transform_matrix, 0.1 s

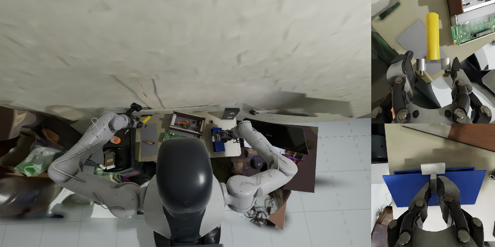R 346 -254 40, -3 61 -79, 100 4 0, 9. L 434 272 199, 20 -37 -91, -51 -83 23, 59. Camera 70 -22 1280, 31 0 -95, -5 -100 -2
right matrix: -0.030 0.999 -0.025 0.346 0.793 0.039 0.608 -0.254 0.608 -0.001 -0.794 0.040; gripper: 0.009
left matrix: 0.837 -0.508 0.202 0.434 -0.415 -0.831 -0.370 0.272 0.356 0.226 -0.907 0.199; gripper: 0.059

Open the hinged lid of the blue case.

right matrix: -0.029 0.999 -0.025 0.347 0.694 0.038 0.719 -0.271 0.719 0.004 -0.695 0.048; gripper: 0.005
left matrix: 0.837 -0.508 0.202 0.434 -0.415 -0.831 -0.372 0.272 0.357 0.227 -0.906 0.199; gripper: 0.018
